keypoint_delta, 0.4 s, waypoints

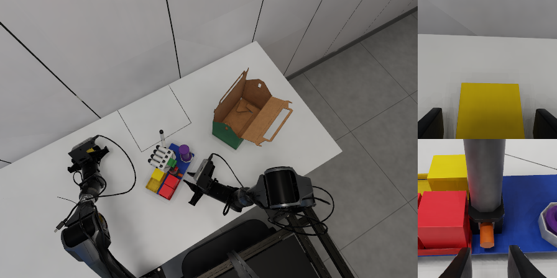R -80 970 164, -77 49 41, 47 0 89, 24. L -500 1003 287, -44 54 72, 85 -1 52, 62. Camera 1038, 0 95 31, 100 0 0

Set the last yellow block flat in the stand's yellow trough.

R500500500502500504498500496 L493507509505500503497498499
